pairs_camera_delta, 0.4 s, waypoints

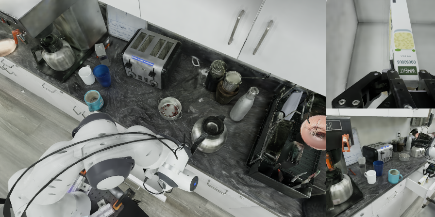R -98 288 1126, -67 -9 73, 51 -77 38, 23. Camera 1021, 0 -45 -89

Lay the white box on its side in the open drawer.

position x=+0 y=-1 z=-2 rotation rx=-0.3 ry=+0.0 rz=+0.1 grip=+1
